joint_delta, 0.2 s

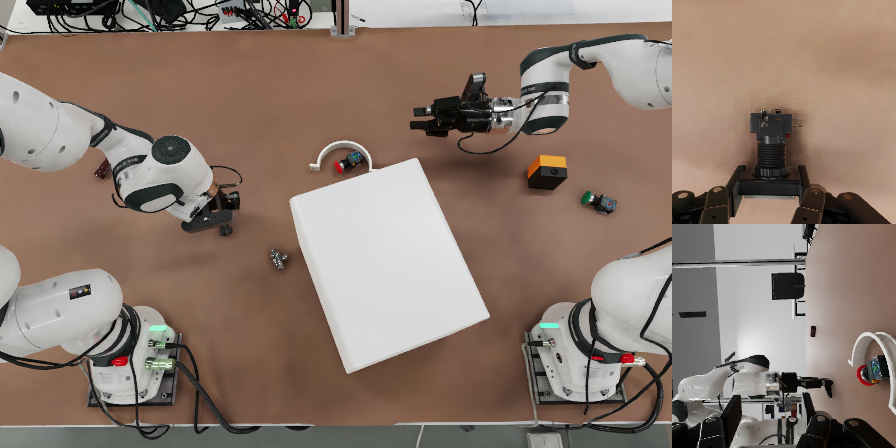R joints -24 40 36 -122 85 112 -66, 502 -165 188, -1 100 0, 0 0 -100, 55. L joints 19 15 -37 -158 47 167 102, 317 350 18, 0 0 -100, -25 97 0, 48. Camera -90 22 1040, 35 1 -94, -1 -100 -2

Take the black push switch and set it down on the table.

R500500500500500500500501 L527479464489460491529460
